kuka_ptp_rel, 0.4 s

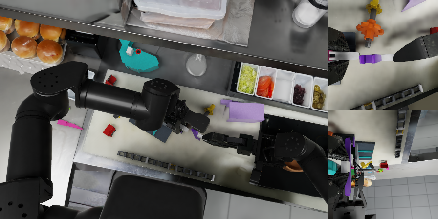R joints -46 -60 81 -81 65 -50 -40, 317 -124 139, 0 96 -26, 8 26 96, 22. L joints -75 25 -98 -110 28 61 -40, 344 -32 101, -7 -24 -97, -95 30 -1, 15. Camera 153 -9 1110, 23 6 -97, 23 -97 0

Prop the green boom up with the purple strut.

R: GRIP(9.0)
L: PTP_REL {A1 1.60, A2 9.12, A3 3.13, A4 -1.31, A5 1.19, A6 -13.07, A7 -2.01}
L: GRIP(0.0)
